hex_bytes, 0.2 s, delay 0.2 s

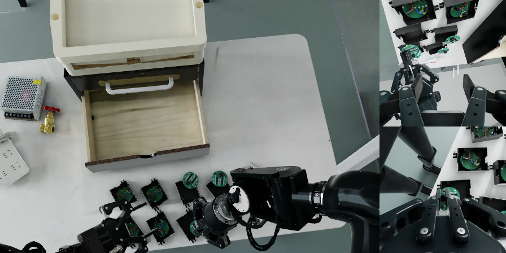R 25 988 54, -36 90 -24, -50 3 86, 11. L -97 897 79, 71 53 46, -41 -21 89, 62. Camera 1048, 0 95 32, 100 0 0

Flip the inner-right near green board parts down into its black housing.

8D78C976E7719A2CD8FFF7EA7F388282286B7844AD
